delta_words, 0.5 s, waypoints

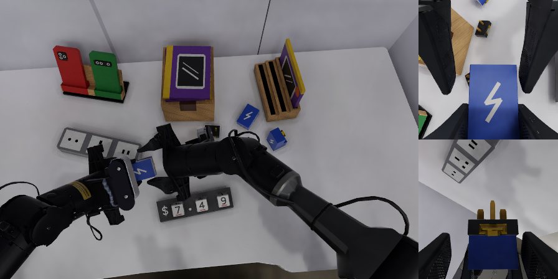R -118 627 197, -78 62 10, 25 45 -86, 59. L -153 626 180, 43 74 53, 25 46 -85, 36. Camera 799, 0 93 37, 100 0 0

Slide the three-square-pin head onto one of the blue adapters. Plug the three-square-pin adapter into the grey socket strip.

R right 56 up 17 near 8 tipaway 7 ccw 4 tipright 5 open 2 L left 18 down 5 away 15 tipnear 4 ccw 9 tipright 3 close 12
